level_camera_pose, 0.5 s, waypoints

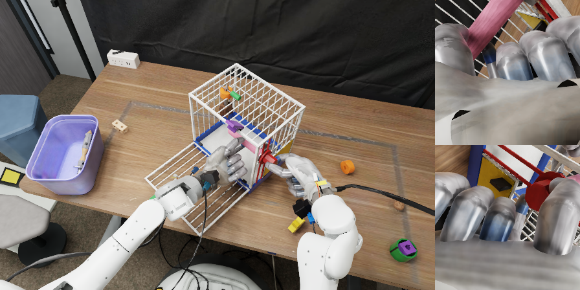R 153 706 457, -81 41 42, -59 -56 -58, 31, tips -47 -150 218, -50 -201 220, -19 -163 137, 1 -168 131, 22 -172 125. L 77 701 532, 78 -42 46, 31 90 30, 22, tips -40 146 213, -43 192 217, -11 152 137, 10 155 132, 31 158 127. Camera 880, 0 80 60, 100 0 0
R538676364419541542441444442031t500500500i500500500m500500500r500500500l500500500 L519675383578458546531590530022t500500500i500500500m500500500r500500500l500500500

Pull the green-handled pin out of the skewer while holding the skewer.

R539677365420541542441444442050t497508501i497493501 L519675383578458547531590530048t495490502i496509501
